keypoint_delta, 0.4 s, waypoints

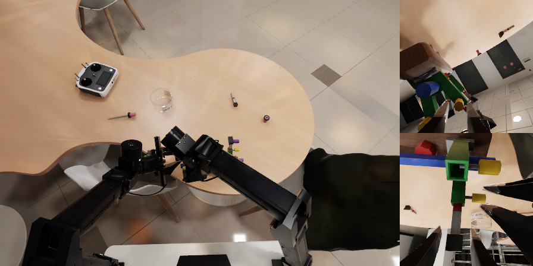R -38 707 326, -7 85 52, -99 -1 -13, 33. L -77 753 308, 81 44 38, -12 -53 84, 22. Camera 877, -1 88 48, 100 1 0

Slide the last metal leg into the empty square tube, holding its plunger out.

R511446496498504494490487515 L500500500500498504501502496
